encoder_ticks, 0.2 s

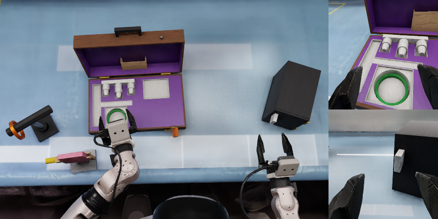R joints 27 -48 8 -10 44 -28 -2, 249 -261 97, 100 6 -8, 6 -100 0, 59. L joints -12 39 -34 -27 -49 15 67, 316 173 78, 88 29 -37, 30 -95 -4, 69. Camera 98 33 940, 27 0 -96, 0 -100 0
2357,1499,2141,1930,2543,1728,2021,59,1917,2496,1662,1746,1486,2219,2810,69

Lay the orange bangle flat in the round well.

2357,1499,2141,1930,2543,1728,2021,60,1809,2597,1754,1711,1276,2401,2849,69
